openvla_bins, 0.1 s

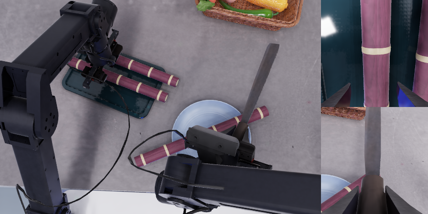R 163 52 692, 52 -54 66, 85 25 -46, 26. L -144 -94 913, 2 36 93, 41 -85 32, 44. Camera 852, -7 -36 -93

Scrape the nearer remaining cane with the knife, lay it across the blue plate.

128 128 128 128 128 128 0 129 129 131 128 128 128 128
